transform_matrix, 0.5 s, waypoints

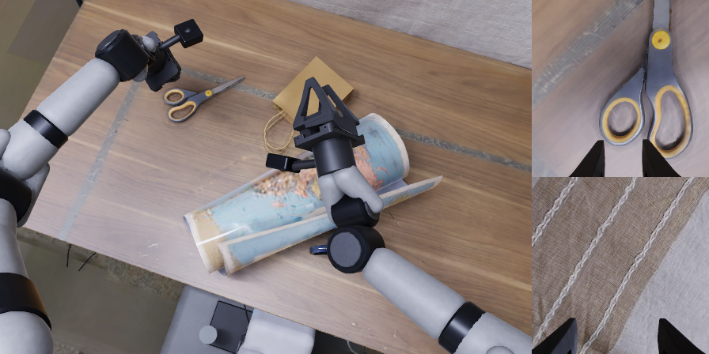R 500 -56 353, 89 45 3, -30 55 78, 41. L 573 255 116, 28 -15 -95, -66 -75 -8, 19. Camera 169 -71 966, 28 8 -96, 29 -96 0
right matrix: -0.334 -0.302 0.893 0.500 0.701 0.554 0.449 -0.056 -0.630 0.776 0.027 0.353; gripper: 0.041
left matrix: 0.697 -0.661 0.278 0.573 -0.648 -0.746 -0.151 0.255 0.307 -0.075 -0.949 0.116; gripper: 0.019

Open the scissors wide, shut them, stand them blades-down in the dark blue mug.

right matrix: -0.334 -0.302 0.893 0.500 0.701 0.554 0.450 -0.056 -0.631 0.776 0.027 0.353; gripper: 0.040
left matrix: 0.715 -0.657 0.237 0.568 -0.663 -0.746 -0.066 0.287 0.220 -0.110 -0.969 0.091; gripper: 0.028
